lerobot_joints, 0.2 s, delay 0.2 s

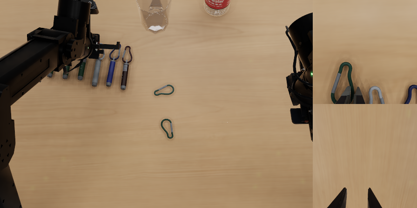R joints 14 88 70 -69 1 103, 262 -241 103, 0 0 -100, -100 0 0, 19. L joints -14 115 75 -16 -5 -7, 474 197 13, 52 -5 -85, -10 -100 0, 3. Camera 0 2 864, 35 4 -94, -2 -100 -5
{"right_j1.pos": 14.5, "right_j2.pos": 87.8, "right_j3.pos": 69.9, "right_j4.pos": -68.9, "right_j5.pos": 1.4, "right_j6.pos": 103.5, "right_grip.pos": 22, "left_j1.pos": -13.7, "left_j2.pos": 115.4, "left_j3.pos": 74.8, "left_j4.pos": -15.6, "left_j5.pos": -4.6, "left_j6.pos": -7.2, "left_grip.pos": 3}

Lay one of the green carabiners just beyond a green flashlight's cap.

{"right_j1.pos": 14.5, "right_j2.pos": 87.8, "right_j3.pos": 69.9, "right_j4.pos": -68.9, "right_j5.pos": 1.4, "right_j6.pos": 103.5, "right_grip.pos": 23, "left_j1.pos": -13.6, "left_j2.pos": 115.6, "left_j3.pos": 74.9, "left_j4.pos": -15.3, "left_j5.pos": -4.4, "left_j6.pos": -7.0, "left_grip.pos": 18}
